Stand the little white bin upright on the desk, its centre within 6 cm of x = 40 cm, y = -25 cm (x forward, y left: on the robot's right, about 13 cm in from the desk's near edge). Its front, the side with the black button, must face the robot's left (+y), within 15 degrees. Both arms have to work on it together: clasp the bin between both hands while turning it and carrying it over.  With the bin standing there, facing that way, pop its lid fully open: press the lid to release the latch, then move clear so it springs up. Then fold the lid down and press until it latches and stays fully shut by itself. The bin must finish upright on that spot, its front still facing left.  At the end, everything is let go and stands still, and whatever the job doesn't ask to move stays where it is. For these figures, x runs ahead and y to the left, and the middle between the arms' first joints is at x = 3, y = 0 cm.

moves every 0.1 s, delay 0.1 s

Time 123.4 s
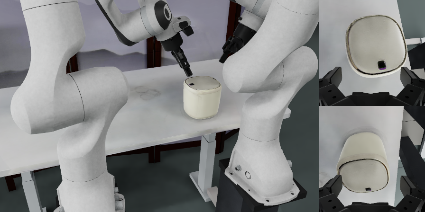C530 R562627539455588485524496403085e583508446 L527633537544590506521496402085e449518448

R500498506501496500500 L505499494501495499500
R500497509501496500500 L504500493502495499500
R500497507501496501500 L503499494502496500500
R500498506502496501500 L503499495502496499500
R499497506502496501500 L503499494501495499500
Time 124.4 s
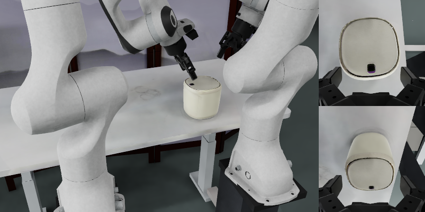C530 R562626544457589483534499406085e582508451 L530633533544589513532499405085e453515443

hold
hold
hold
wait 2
R498496500500499501460 L503502500500499500460
R497493501500499501460 L506503501501498500460
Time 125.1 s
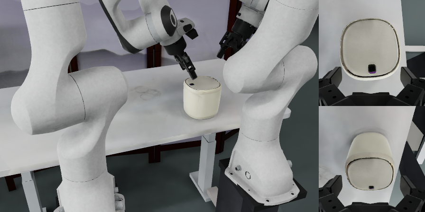C530 R562625543456588483534499406081e582508451 L530633533544589514532498405081e453515443

R496490502500498500460 L508505502501497500460
R495489502500498499460 L506507502501497500460
R495489501500498499460 L503509503500498500460
R496489501500498500460 L503510503501497500460
R497491501500498500460 L503510502501497501460
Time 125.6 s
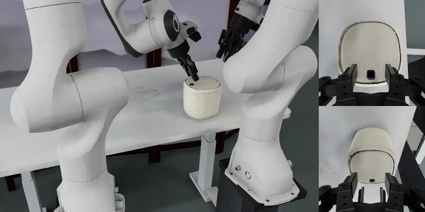C530 R560620544456588483537500407032e582508449 L533636534544588516537499407032e453517446

R497492502499498499468 L502508501501498501468
R498496501500499499478 L500505500500499500478
R500498501500500499488 L498505502500500500488
L499507501
L501508501
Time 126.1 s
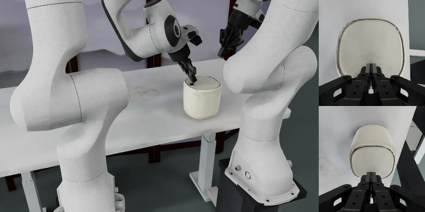C530 R559618545457588482539500408001e582508449 L533640533543589517538499407001e454518449

L501508501
L500506501
L500504500
L499504500
L499504500
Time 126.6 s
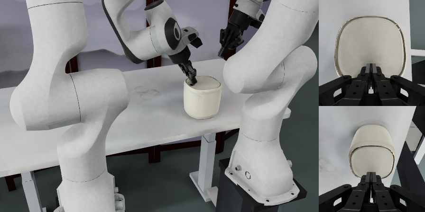C530 R559618545457588482539500408001e582508449 L533641534543588518538500408001e452518449

L499504499
L499504499
L499504499
L499504499
L499504499
L495493499501504498499
L490482499501507495499
L477470500501510493499
L470465501501511494499
L467465501501510494499
L467467501501508495499
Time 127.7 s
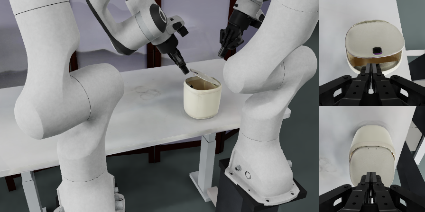C530 R559618545457588482539500408001e582508449 L522627535554583512523499403001e441516442

L466470502501507495499
L464471503501507496499
L470476503501506497499
L475481502500505498499
L490492500
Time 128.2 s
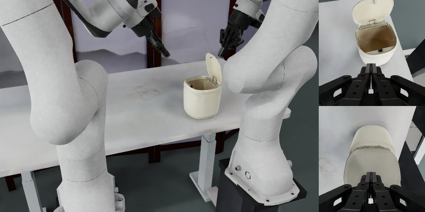C530 R559618545457588482539500408001e582508449 L507614537560579508513500401001e431515433

L498498499
L502502499
hold
hold
hold
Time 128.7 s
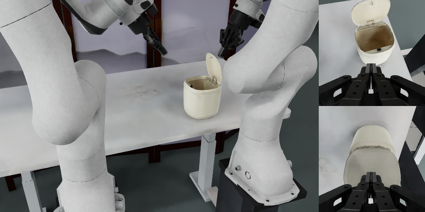C530 R559618545457588482539500408001e582508448 L505613537561579506511500401001e429515432

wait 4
R492501497
R484501494
R474504490
R470507489
R471513489
R472516489
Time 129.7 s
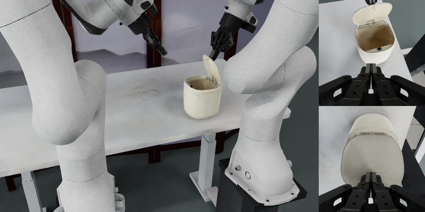C530 R547621540457589482539500408001e582508447 L505613537561579506511500401001e429515432

R476520491
R477523491
R482526494
R487524496
R492519498
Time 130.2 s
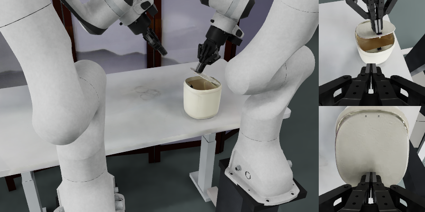C530 R537632535457589482539500408001e580508450 L505613537561579506511500401001e429515432

R494516499
R496514499
R497513500
R498509500
R498508501
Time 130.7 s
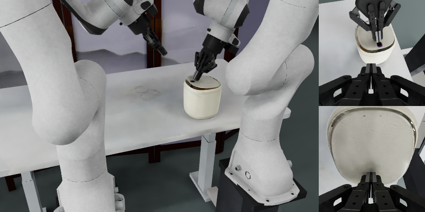C530 R535638535457589482539500408001e577508454 L505613537561579506511500401001e429515432

R499508501
R499510500
R499510500
R499507500
R500507500
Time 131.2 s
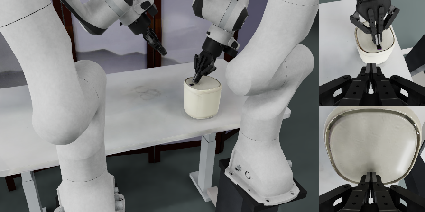C530 R535640535457588482538500408001e576508456 L505613537561579506511500401001e429515432

R500507500
R500507500
R500507500
R500507500
R500507500
R500507500
R500507500
R502494500499500500540 L498496500500500500540
R503481501499500500540 L497491499500500500540
R507467503500500500540 L495488498500500500540
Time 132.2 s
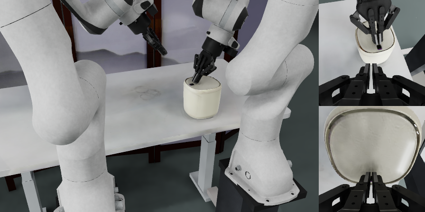C530 R535639535457588482538500408009e577508455 L505612537561579507511500401010e429515432

R510461504500500500540 L496488496500500500540
R511466502499500500540 L496490496500500499540
R512470503499500500540 L497491496500500499540
R512473505499500500540 L497493497500500500540
R511476504499500500534 L498494497500500500534
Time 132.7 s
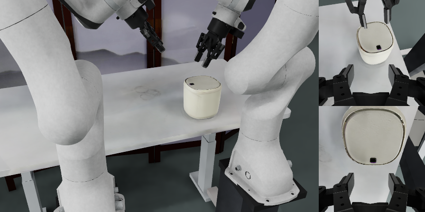C530 R540621537457588482538500408056e582508444 L503607536561579507512500401056e427515428

R508481503499499500524 L499494498499501500525
R505489501500499500515 L498496498499501499515
R506491501500500500506 L499496499500500499506
R506491501 L499497499
R505490501 L500498498
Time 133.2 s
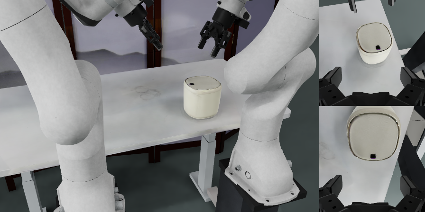C530 R543613539457588482538500408085e584509441 L502605536561579507512500401085e427514427

R504492501 L500498498
R504494501 L500498498
R504494501 L499497498
R504492501 L499497498
R504494501 L499498498
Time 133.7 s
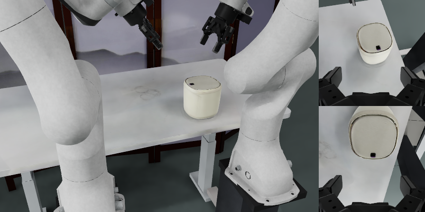C530 R545610539457588482538500408085e584509440 L502604536561579507512500401085e426514426

R502497500 L500499498
L500499498
L500499498
hold
hold
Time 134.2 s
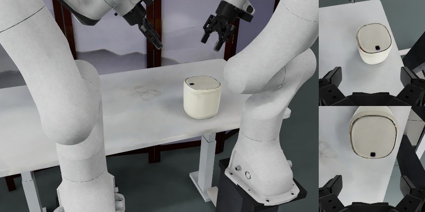C530 R545609539457588482538500408085e584509439 L502604535561579507512500401085e426515426

hold
hold
hold
hold
hold
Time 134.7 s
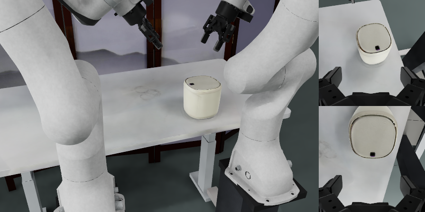C530 R545609539457588482538500408085e584509439 L502604535561579507512500401085e426515426

hold
hold
hold
hold
hold
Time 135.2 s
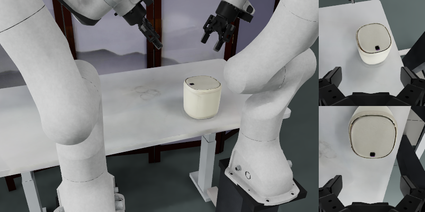C530 R545609539457588482538500408085e584509439 L502604535561579507512500401085e426515426

hold
hold
hold
hold
hold
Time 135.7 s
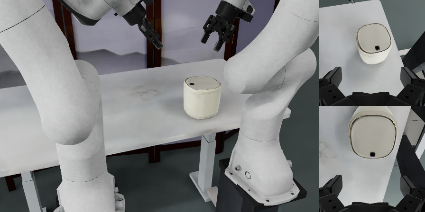C530 R545609539457588482538500408085e584509439 L502604535561579507512500401085e426515426

done
